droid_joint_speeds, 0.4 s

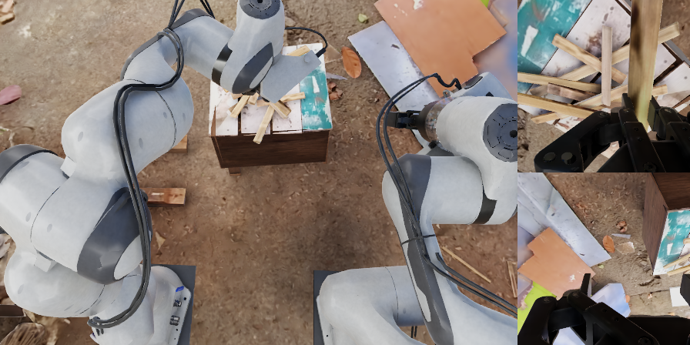R joints 6 -66 -15 -160 -16 124 1, 345 -320 639, 48 -1 -88, 1 100 0, 88. L joints -67 0 37 -125 4 130 -77, 491 -3 492, 11 0 -99, -69 72 -7, 18. Camera -37 -22 1402, 32 2 -95, 4 -100 -1

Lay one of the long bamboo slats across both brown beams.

[0.00, 0.00, 0.00, 0.00, 0.00, 0.00, 0.00, 0.00, 0.10, 0.01, 0.05, -0.05, -0.04, 0.07, 0.27, 1.00]
